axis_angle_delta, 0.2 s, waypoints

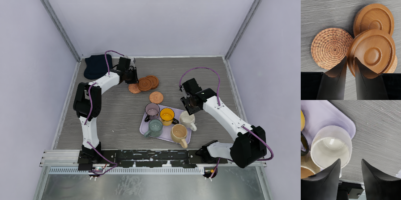R 229 -231 133, 37 -2 -93, 40 -90 18, 36. L 472 98 80, 55 -36 -75, -18 -93 32, 15. Camera -172 -19 962, 49 3 -87, 0 -100 -3

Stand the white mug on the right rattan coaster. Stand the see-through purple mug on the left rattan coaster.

right position: -0.5 -0.1 0.0; rotation: -0.08 0.67 0.74 0.8; gripper: 3.6
left position: 0.5 -0.4 -0.6; rotation: 0.37 0.61 0.70 1.6; gripper: 0.0
